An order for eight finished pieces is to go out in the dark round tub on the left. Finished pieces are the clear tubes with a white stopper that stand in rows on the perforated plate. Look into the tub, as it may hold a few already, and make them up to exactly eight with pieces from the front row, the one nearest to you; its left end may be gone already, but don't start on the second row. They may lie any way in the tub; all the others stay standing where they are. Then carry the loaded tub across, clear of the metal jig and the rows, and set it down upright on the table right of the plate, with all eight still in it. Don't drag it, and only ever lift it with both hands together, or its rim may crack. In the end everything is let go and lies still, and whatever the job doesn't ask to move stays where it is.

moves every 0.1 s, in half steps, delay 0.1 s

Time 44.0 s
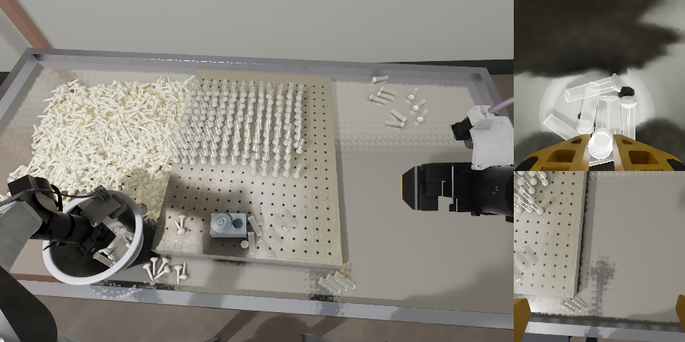C562 R575595299499587550600500503094 L413669298517597517578497438014

L500496502502498500504
L500496502
L500496500500500500490
L500496500
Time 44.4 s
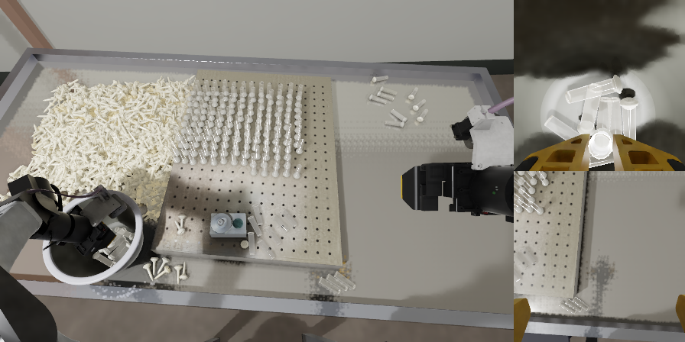C562 R575595299499587550600500503094 L413669299517597517578497438014

L500496500500498500504
hold
R480506501500500502466 L500496500500500500540
R460512502502500502466 L500496500500500500540
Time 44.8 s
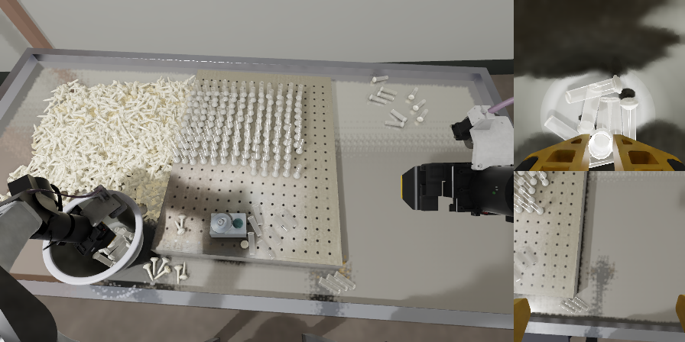C562 R575595299499587550600500504085 L413668299517597517578497438022

R438520503502500504484 L498468500500500500529
R428522500502504506500 L494442502500500500508
R428522498502508506500 L478414509508492500500
R428524498502510506500 L459398522518482501500
